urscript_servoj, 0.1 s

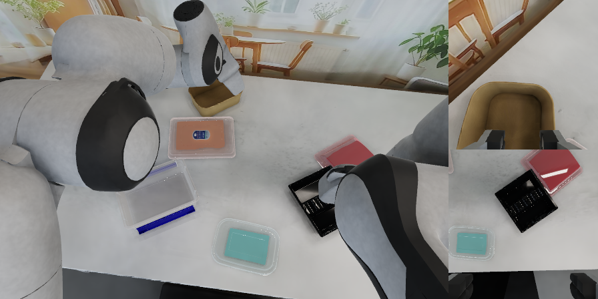R joints 1 -39 -1 -158 0 119 44, 327 -222 303, -1 0 -100, 2 -100 0, 78. L joints -1 46 -10 -88 -10 149 93, 751 94 118, 25 -24 -94, -72 -69 -2, 27. Camera 137 2 768, 49 7 -87, 16 -99 1
servoj([0.0102, -0.6747, -0.0160, -2.7645, -0.0061, 2.0807, 0.7722]) # right
rq_move(1) # right
servoj([-0.0101, 0.7993, -0.1703, -1.5378, -0.1815, 2.6092, 1.6244]) # left
rq_move(165) # left

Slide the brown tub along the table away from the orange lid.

rq_move(0) # right
servoj([0.0021, 0.8962, -0.1946, -1.4043, -0.1840, 2.5610, 1.6736]) # left
rq_move(166) # left
